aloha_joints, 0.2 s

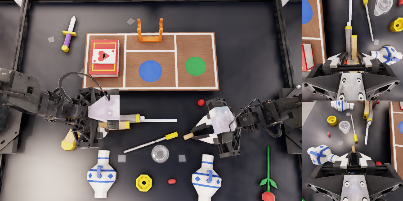R joints 3 9 65 -10 -30 4, -37 -123 15, -14 71 -69, 98 18 -1, 12. L joints -2 4 49 5 18 -9, -4 131 17, 1 -33 -94, -100 -4 0, 39. Camera -131 -2 693, 27 1 -96, 0 -100 -1
[-0.042, 0.069, 0.855, 0.087, 0.306, -0.164, 0.65, 0.055, 0.149, 1.133, -0.171, -0.521, 0.064, 0.20]

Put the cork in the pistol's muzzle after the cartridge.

[-0.042, 0.069, 0.855, 0.087, 0.306, -0.164, 0.42, 0.064, 0.150, 1.130, -0.169, -0.519, 0.062, 0.00]
